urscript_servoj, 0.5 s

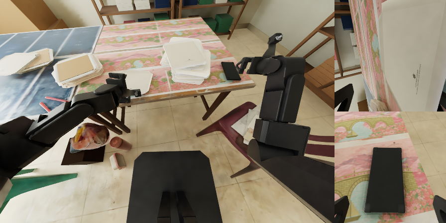R joints -21 23 -12 -99 -23 5 68, 635 -385 99, 82 -5 -56, -6 -100 0, 99. L joints 27 -52 -45 117 -15 -26 -48, 564 226 62, 88 -11 -46, -45 6 -89, 88. Torso joints 160. Base. Camera 218 24 405, 48 0 -88, -2 -100 -1
servoj([-0.3722, 0.3984, -0.2084, -1.7253, -0.3945, 0.0813, 1.1926]) # right
rq_move(2) # right
servoj([0.4743, -0.9018, -0.7819, 2.0501, -0.2619, -0.4469, -0.8298]) # left
rq_move(30) # left
set_torso([0.160])
set_base([0.000, 0.000, 0.0000])

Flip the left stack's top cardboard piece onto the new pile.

rq_move(0) # right
servoj([0.3831, -0.9794, -0.7741, 2.1670, -0.2345, -0.4015, -0.8855]) # left
rq_move(1) # left
